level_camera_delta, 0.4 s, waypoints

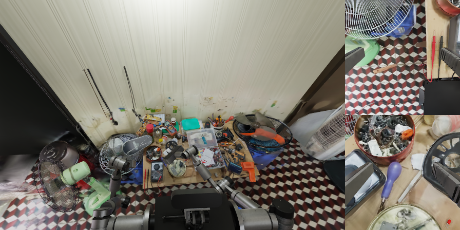R -75 1168 574, -44 79 42, 69 0 72, 70. L -353 1101 445, -2 96 28, 100 2 3, 92. Camera 1294, -2 76 65, 100 2 0

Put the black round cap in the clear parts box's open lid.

R412545429501478503501 L499501498500500500500
